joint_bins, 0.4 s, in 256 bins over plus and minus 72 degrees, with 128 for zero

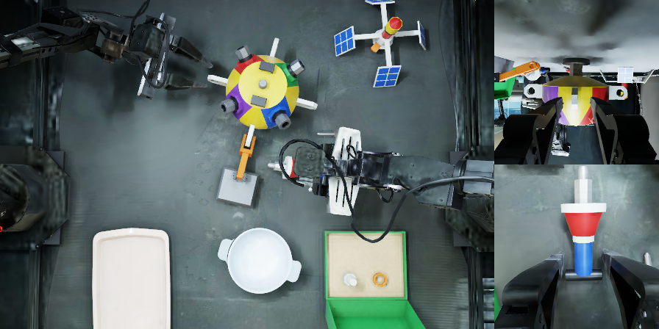R joints -10 -1 47 2 16 -3, 52 -117 31, 6 45 -89, 99 -13 0, 38. L joints 59 24 33 88 -66 -37, 232 95 71, -26 -91 -32, 96 -27 -2, 32. Camera -2 2 907, 8 1 -100, 0 -100 -1

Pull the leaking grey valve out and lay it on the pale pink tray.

130 114 119 115 154 153 162 124 131 126 124 130 129 115
